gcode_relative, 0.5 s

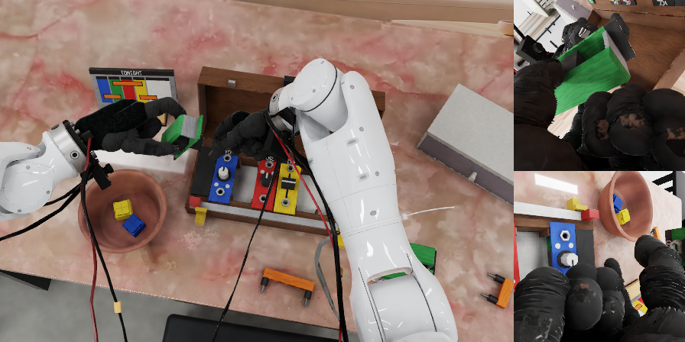R 430 100 160, -49 85 -19, -45 -5 89, 29, tips 10 -124 199, 7 -168 198, 8 -122 129, 21 -120 123, 31 -118 111. L 423 157 226, -12 -98 -15, 99 -11 -8, 34, tips -10 119 190, -11 169 193, -1 122 126, 9 123 120, 18 125 101. Camera 85 -24 957, 38 6 -93, 15 -99 0

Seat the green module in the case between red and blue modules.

T1 G91 G1 X0.2 Y-5.0 Z27.3 A27.7 B33.8 C-9.6 S36.1
T1 M100 (thumb) -1.8 1.8 0.9
T1 M100 (index) -0.6 -1.2 0.5
T2 G91 G1 X1.5 Y2.2 Z-0.7 A0.0 B0.4 C0.2 S19.8
